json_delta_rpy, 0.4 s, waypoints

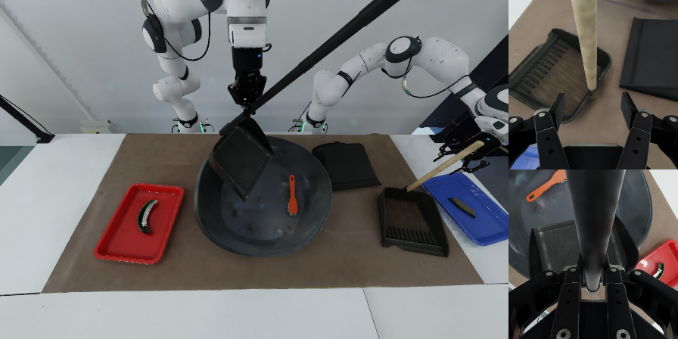R 519 -31 458, 25 4 -97, 73 -66 16, 21. L 551 751 220, 25 -64 -73, -93 -38 2, 67. Camera 977 -40 803, -58 4 -81, 3 100 3

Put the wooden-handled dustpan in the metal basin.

{"right": {"position": {"x": -0.7, "y": -1.1, "z": -1.7}, "rotation": {"roll": -0.1, "pitch": 0.0, "yaw": 0.0}, "grip": 0.00}, "left": {"position": {"x": 11.6, "y": -12.4, "z": -5.9}, "rotation": {"roll": 0.8, "pitch": 1.2, "yaw": 1.1}}}
